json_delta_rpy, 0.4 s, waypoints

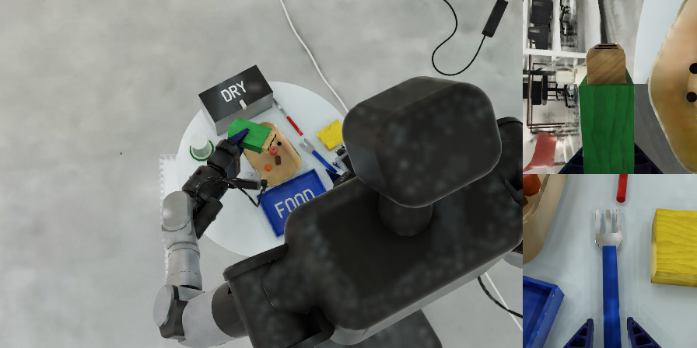R 243 -113 19, 73 22 -64, 29 -96 0, 25. L 396 61 123, 44 -85 -30, -30 17 -94, 24. Camera -32 246 1377, 25 -13 -96, -47 -89 0

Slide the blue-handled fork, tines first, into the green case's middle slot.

{"right": {"position": {"x": 2.0, "y": 0.6, "z": -6.4}, "rotation": {"roll": -0.1, "pitch": -0.1, "yaw": 0.0}}, "left": {"position": {"x": 0.0, "y": 0.0, "z": -0.1}, "grip": 0.00}}
